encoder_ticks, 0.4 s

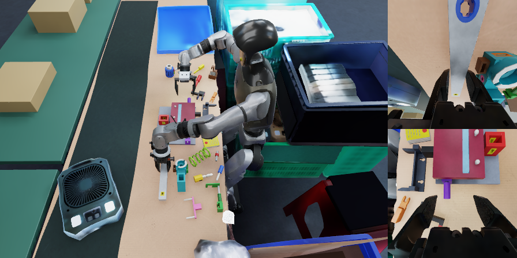R joints -44 -75 50 8 31 4 64, 255 -177 60, 3 57 -82, 100 -6 -1, 69. L joints -89 39 -107 47 -16 19 -67, 353 222 30, 1 26 -96, -100 3 0, 28. Camera 260 737 948, -3 -61 -79, -100 5 0
1548,1200,2616,2135,2403,2094,2772,69,1032,2495,825,2588,1866,2267,1289,28

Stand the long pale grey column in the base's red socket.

1548,1200,2616,2135,2403,2094,2772,70,1009,2509,827,2560,1864,2283,1276,0
